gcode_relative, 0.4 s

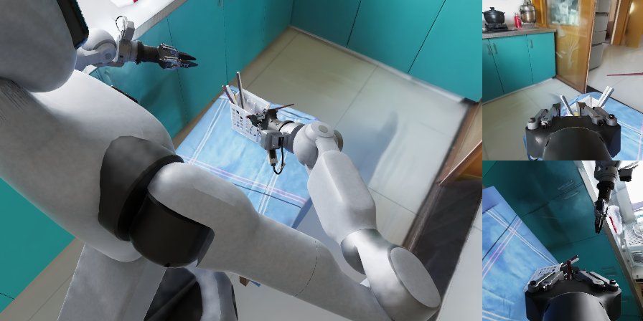R 453 -33 340, 33 80 -51, 48 32 82, 6. L 554 264 326, 68 -61 -40, -65 -76 5, 30. Camera -116 -389 1136, 45 31 -84, 57 -82 0

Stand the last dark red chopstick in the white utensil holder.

T1 G91 G1 X17.3 Y17.1 Z46.8 A12.6 B7.4 C-1.6 S0.0
T2 G91 G1 X-8.4 Y14.7 Z5.4 A2.0 B1.1 C4.6 S30.1
